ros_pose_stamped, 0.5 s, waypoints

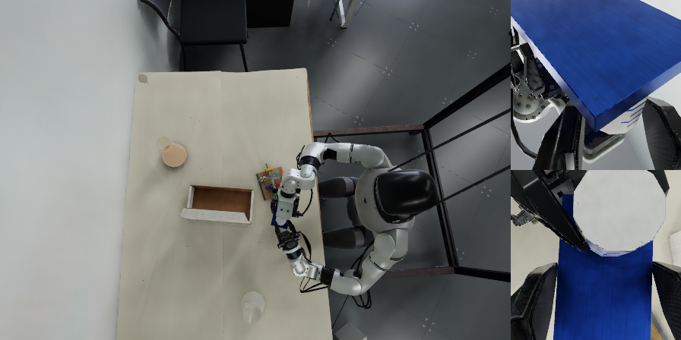R 312 -2 145, 16 54 -83, 95 -30 -1, 60. L 321 30 177, 29 -89 34, 95 30 0, 34. Camera 417 89 1143, -2 -25 -97, -100 10 0
right_pose: {position: {x: 0.3119, y: -0.0018, z: 0.1452}, orientation: {x: -0.772, y: -0.563, z: -0.234, w: 0.178}}
right_gripper: {position: 0.0602}
left_pose: {position: {x: 0.3210, y: 0.0300, z: 0.1768}, orientation: {x: 0.337, y: 0.463, z: -0.484, w: 0.662}}
left_gripper: {position: 0.0340}

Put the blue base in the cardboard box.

right_pose: {position: {x: 0.3122, y: -0.0025, z: 0.1460}, orientation: {x: -0.771, y: -0.563, z: -0.237, w: 0.177}}
right_gripper: {position: 0.0445}
left_pose: {position: {x: 0.3210, y: 0.0300, z: 0.1688}, orientation: {x: 0.336, y: 0.469, z: -0.483, w: 0.659}}
left_gripper: {position: 0.0198}
